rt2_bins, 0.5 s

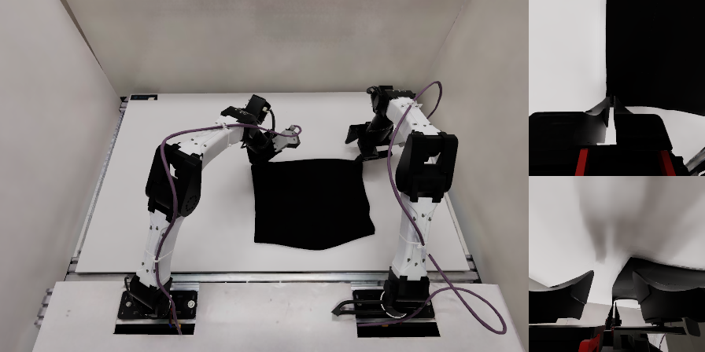R 473 -273 34, 8 7 -99, -98 -16 -9, 75. L 428 29 48, 15 -44 -88, -98 -17 -8, 9. Camera -126 22 859, 52 1 -85, 0 -100 -1

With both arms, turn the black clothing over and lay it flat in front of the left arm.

0 129 128 128 128 127 129 30 128 128 128 128 128 128 255
